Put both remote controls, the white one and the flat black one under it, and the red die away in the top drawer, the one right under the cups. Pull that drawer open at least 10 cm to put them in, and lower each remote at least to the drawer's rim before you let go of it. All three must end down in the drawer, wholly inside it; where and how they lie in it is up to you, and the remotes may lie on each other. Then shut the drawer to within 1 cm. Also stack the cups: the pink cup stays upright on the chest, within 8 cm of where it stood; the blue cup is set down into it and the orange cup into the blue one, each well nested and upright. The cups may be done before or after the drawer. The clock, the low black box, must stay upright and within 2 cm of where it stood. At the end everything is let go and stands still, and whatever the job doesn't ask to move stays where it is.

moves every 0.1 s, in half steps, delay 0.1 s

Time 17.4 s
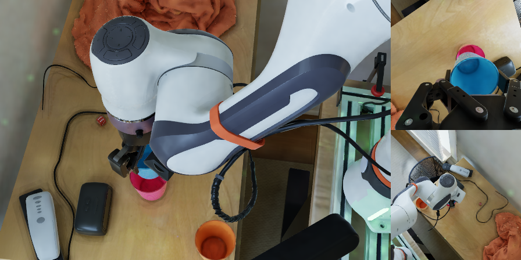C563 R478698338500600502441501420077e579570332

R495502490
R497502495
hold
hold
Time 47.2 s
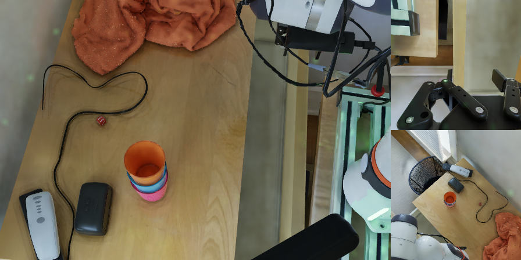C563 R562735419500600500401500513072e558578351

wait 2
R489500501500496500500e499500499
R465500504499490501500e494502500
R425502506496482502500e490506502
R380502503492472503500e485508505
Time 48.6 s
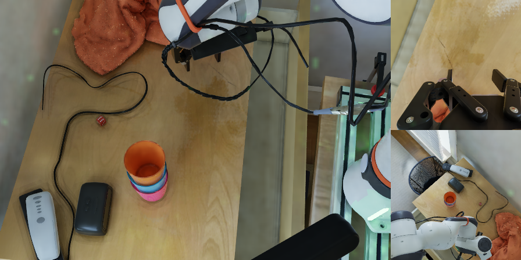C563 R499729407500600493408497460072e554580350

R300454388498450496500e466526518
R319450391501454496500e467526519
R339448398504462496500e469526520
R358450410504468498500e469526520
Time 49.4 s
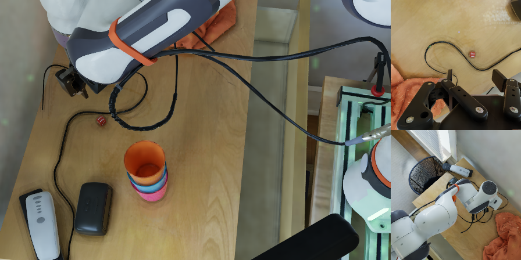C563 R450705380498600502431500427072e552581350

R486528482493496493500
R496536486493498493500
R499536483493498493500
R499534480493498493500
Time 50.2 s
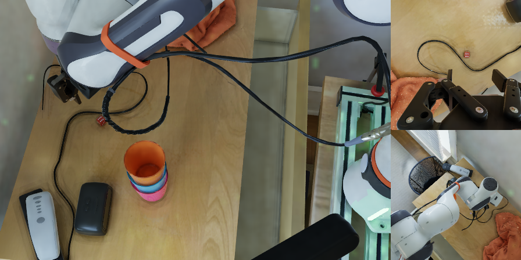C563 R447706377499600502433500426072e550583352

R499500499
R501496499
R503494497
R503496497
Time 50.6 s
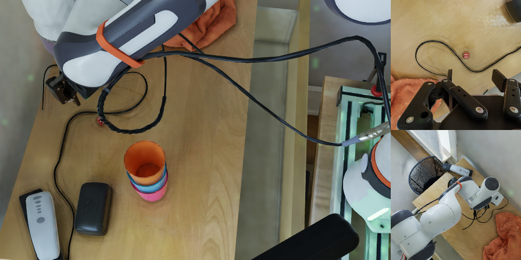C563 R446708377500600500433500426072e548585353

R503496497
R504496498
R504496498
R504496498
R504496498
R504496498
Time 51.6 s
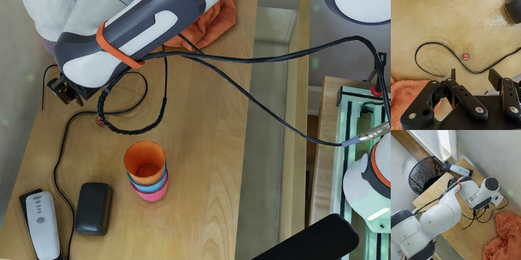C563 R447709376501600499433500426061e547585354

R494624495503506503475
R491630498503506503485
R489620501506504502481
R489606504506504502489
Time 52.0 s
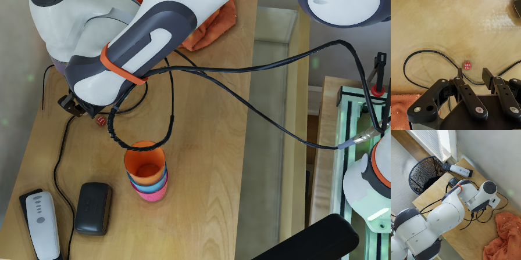C563 R448724375502600497431499428037e542590356

R488586505507502504500
R485572508507502504500
R484550510507500504500
R484532510507500504500
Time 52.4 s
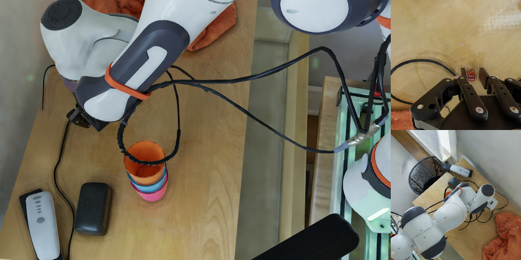C563 R449734374502600497430499428029e538595358

R481520510507500504500
R481516510507500504500
R484516510507500504500
R485516508506500502500
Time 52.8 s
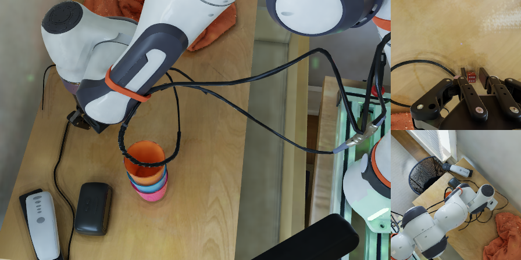C563 R448736374501600498430500428029e537596358

R488516505
R492514503
R495508503
R497502503
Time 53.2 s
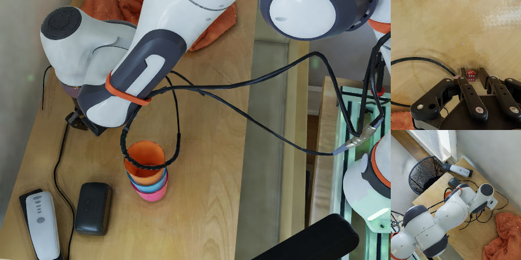C563 R447738375501600500430501428029e535598358

hold
R500496500
R501496499
R504498498
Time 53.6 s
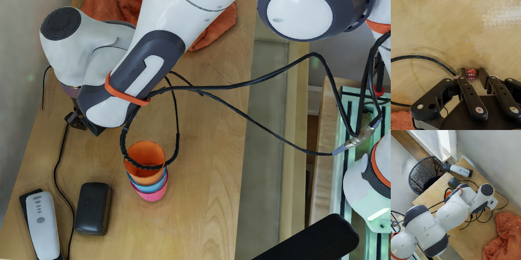C563 R446739375500600500430500429029e535598358

R504498498
R504498498
R504498498
R504498498
R504498498
R504498498500500500470
R504496498500500500470
R504496498500500500473
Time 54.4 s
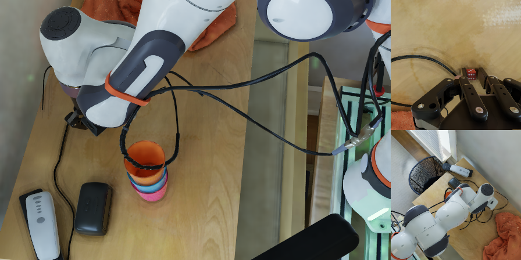C563 R446739375500600500430500429022e535598358

R504496498500500500483
R504496498500500500485
R504496498500500500485
R504496498500500500485
R504496498
R504496498
R504498498
hold
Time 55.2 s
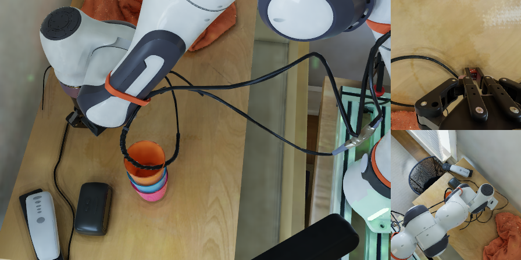C563 R446739375500600500430501429015e535598358

hold
hold
hold
R510478504
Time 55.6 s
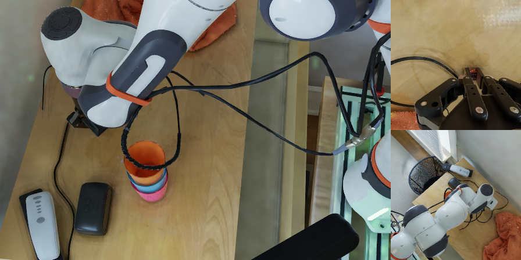C563 R447738375500600500430501428015e536597358

R525458508
R576452522500496500490
R628454536
R669462545497492500490
R690466548497490503490
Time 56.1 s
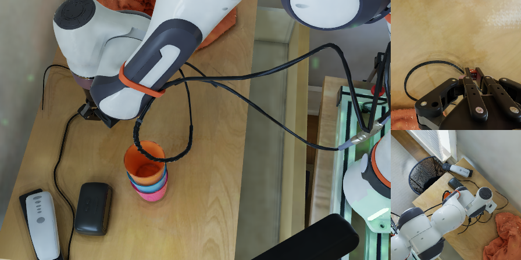C563 R456733379501600501430502428015e542591357

R695468544497490503490
R695466542497490503490
R691464538499490504490
R685462538499488504490
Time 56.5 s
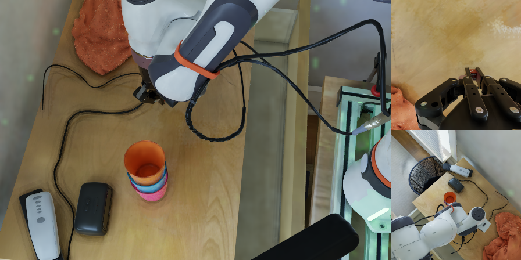C563 R485730387502600500433502426015e557580356

R683460541500488506490
R680460544500488506490
R677460547502490504490
R677460550503490505490
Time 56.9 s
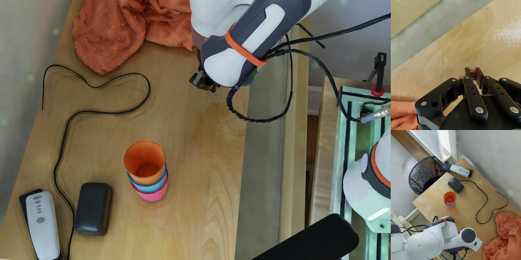C563 R510728393502600499435501424015e570574352

R670480552503488505490
R666502553503488505490
R623560545503490505490
R583612539503492505490
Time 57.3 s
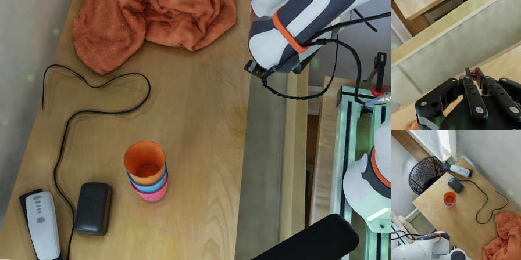C563 R541726400502600499438501421015e581570346

R534654528502494504490
R503682521
R490690520
R483688525
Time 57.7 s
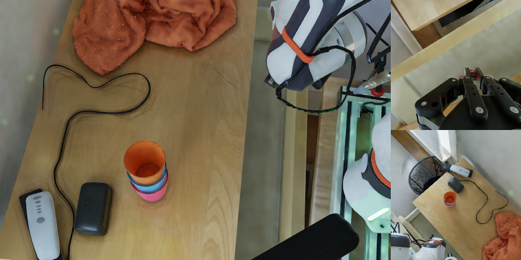C563 R549742401500600502440501420015e573577362

R482684529
R482678532
R486662531
R488646529
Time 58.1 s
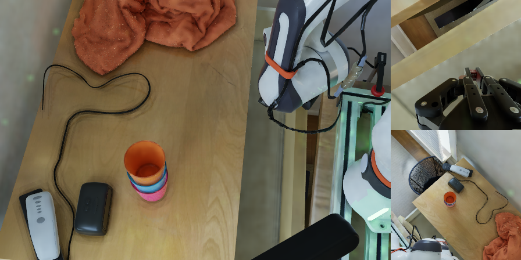C563 R549761401500600500440500420015e561592382

R489624528
R492604527
R492574527
R493552526
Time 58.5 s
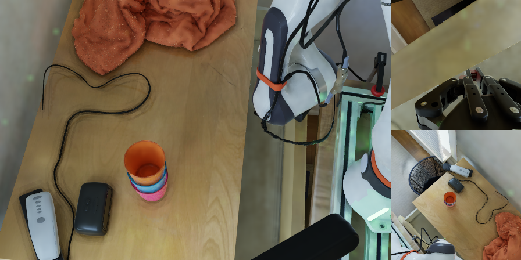C563 R548777401500600499439499421015e554609393

R494534524
R494524524
R496522523503494500514
R497522521503494500511
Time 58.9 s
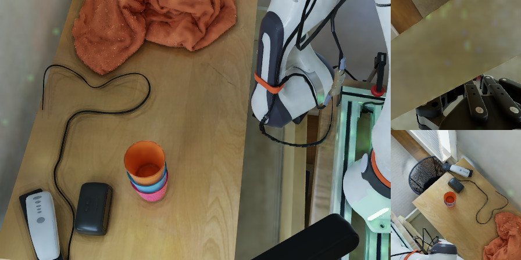C563 R547781402500600499439499420015e553613395

R500520518503496500511
R502516513
R505510507
R503504503
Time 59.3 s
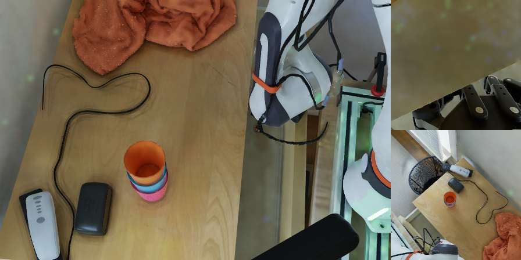C563 R547784404500600500441500419026e553615396

hold
hold
R500496500
R499496499
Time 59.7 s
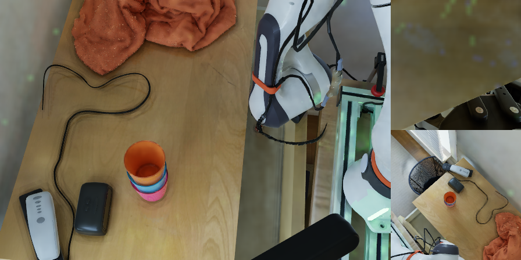C563 R547785405500600500441500419026e552617397

R499496499
R499496499
R499496499
R499496499
R499496499
R499468499
R499438499
R500384497
R505336491
R508298485
R509276481
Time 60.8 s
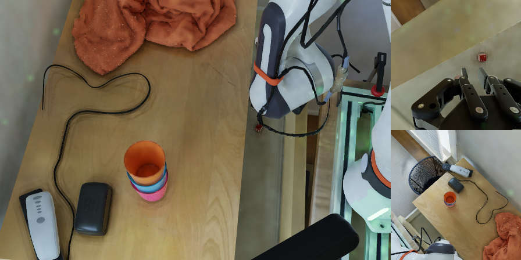C563 R546773407499600502441501419026e556605390

R498270475
R485274468
R448294462496510499513
R417314458499518499513
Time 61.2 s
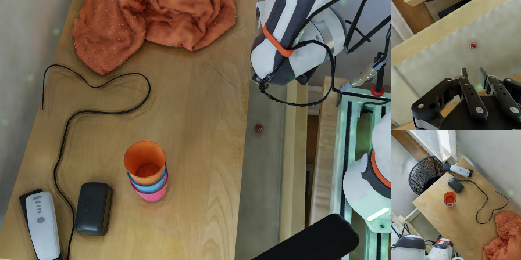C563 R542743408499600501442500419028e569580367

R382346455499524499523
R361374455499526499514
R350400453499528499526
R341418450497530497518
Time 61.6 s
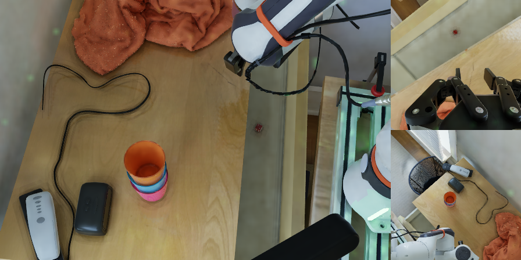C563 R524720402498600501435500424051e580570345

R339438441497532495521
R338450432497532495512
R340466418497532495510
R346482409495530493500
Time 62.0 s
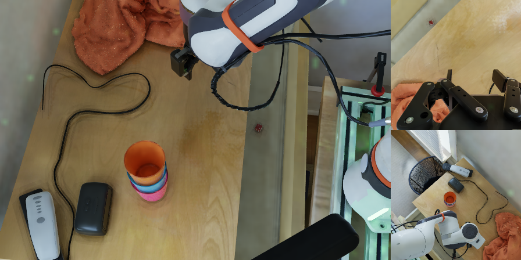C563 R502710393497600502426499432073e579570341

R352500399497530492500
R359514391497530492500
R364526385498530493500
R369532379499528492500
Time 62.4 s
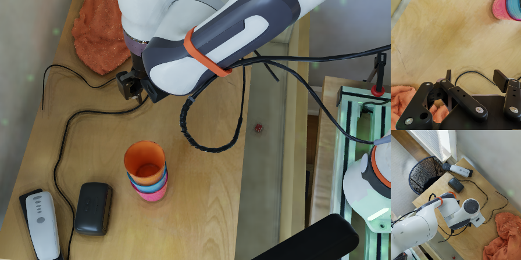C563 R479706376496600501418497443075e572572342

R372536376499528492500
R370538375499528492500
R369538376499528492500
R366538377499530492500
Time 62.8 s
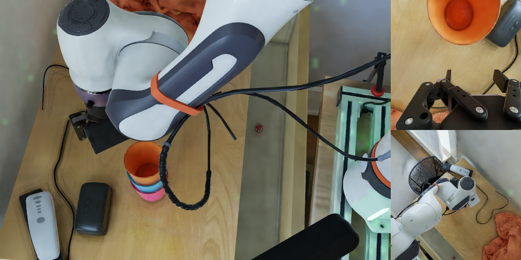C563 R458709352497600500411497454075e558577344

R364538380501530493500
R362540378501530493500
R371540392504528493500
R379540404504526493500
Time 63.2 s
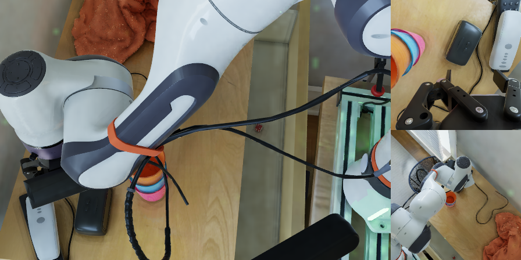C563 R442711332497600498407497464075e546584343

R401538434505522494500
R419532458505518494500
R445526489507514493500
R467520511508510494500
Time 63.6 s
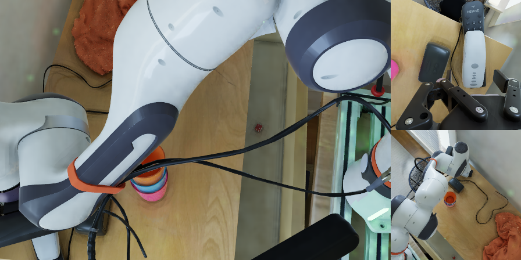C563 R427715315498600497404497473075e533595339

R480516520507508495500
R489512522507506495500
R496512520507506495500
R497512519507506495500
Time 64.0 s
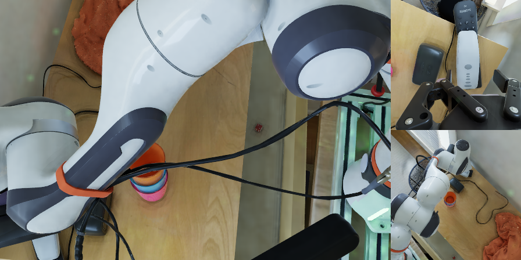C563 R425716314498600497403498474075e531597339

R495512514505504497500
R496510507
R497506503
hold
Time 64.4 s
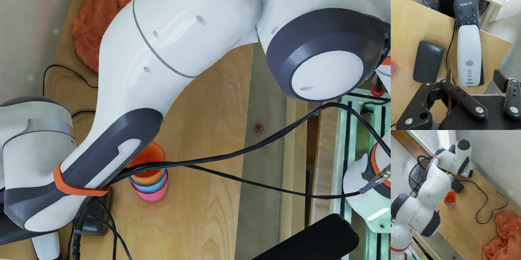C563 R424717317500600500403500476075e530599339

hold
R501496499
R501496501
hold
R503498503
R503498500
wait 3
R504518496500494500500
R505540491500490500500
R505560488500488500500
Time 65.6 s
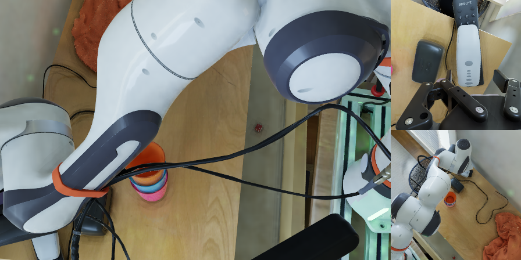C563 R424717317500600500403500476075e529599339

R504574490500490500500
R498574493499492501500
R493568496497494503500
R491546498498496506500
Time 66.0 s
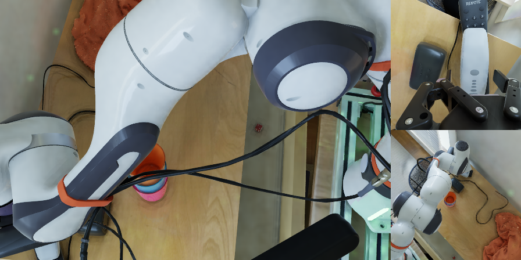C563 R426725315502600501404503473075e527602338

R489528498498496506500
R487514497498496506500
R487506497498496506500
R488506495498496506500
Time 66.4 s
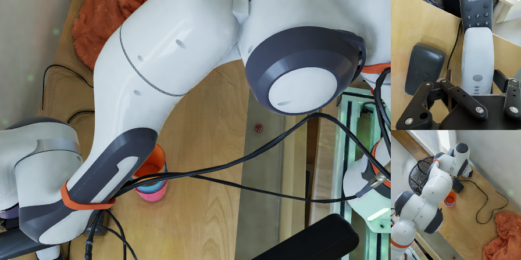C563 R426730316502600501404503473075e525605339

R490506496499496504500
R493508499
R496508499
R497506500
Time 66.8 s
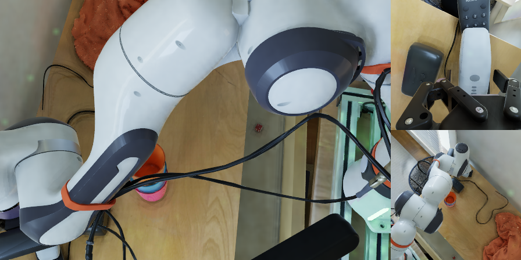C563 R425730315501600501404501472075e525605338

hold
hold
hold
hold
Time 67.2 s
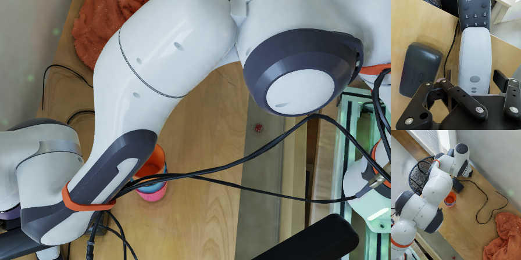C563 R425731315500600501404501471075e525605338

R500498500500500500460
R500498500500500500460
R500498500500500500460
R500498500500500500464
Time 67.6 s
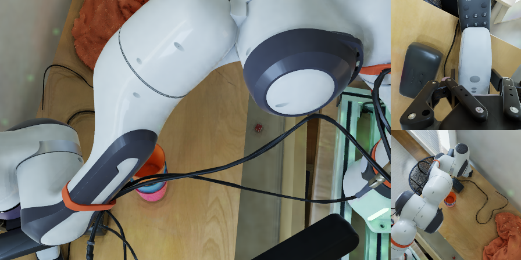C563 R425731315500600501404501471063e525605338

R500498500500500500473
R500498500500500500474
R500498500500500500474
R500470500500500500474
R500442500
R501388499
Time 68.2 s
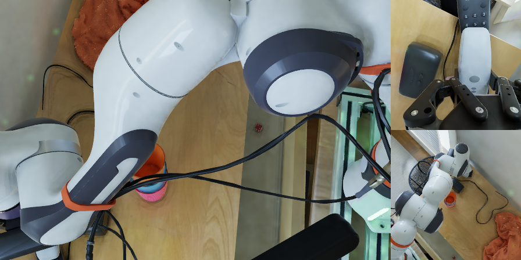C563 R424730315500600501404500471052e525605338

R508342499
R525310508
R540298522497502495490
R570326559497506495490
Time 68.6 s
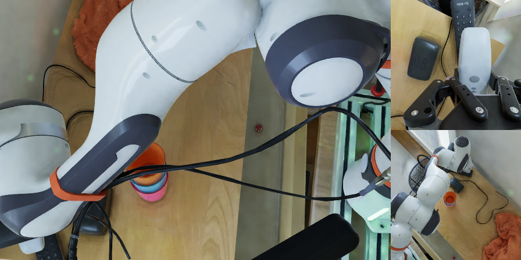C563 R421711316498600502404499471052e531598338

R598358592497510495490
R628414621495512493490
R649452637495514493490
R664480637497514495490
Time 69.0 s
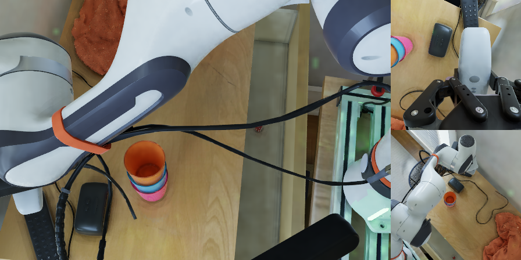C563 R429690330498600501403498475052e544586340

R669490635498514496490
R671496627499514499490
R672498620497514500490
R676504612499514501490
